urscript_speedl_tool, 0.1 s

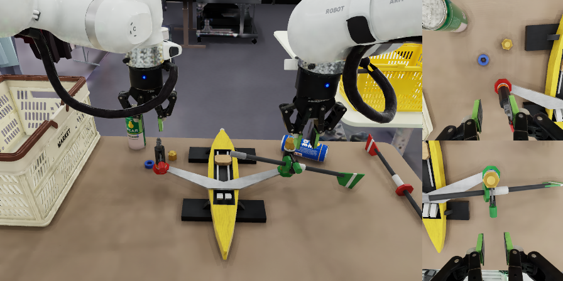R 211 390 579, 0 100 -1, 100 0 8, 33. L -147 426 695, -1 100 1, 100 1 6, 42. Camera 585, 1 56 83, 100 -2 0

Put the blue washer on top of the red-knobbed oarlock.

speedl(in_tool([0.000, 0.000, 0.000, 0.00, 0.00, 0.00]), a=5) # right
rq_move(161) # right
speedl(in_tool([0.030, -0.015, 0.066, -0.02, 0.00, 0.50]), a=5) # left
rq_move(135) # left
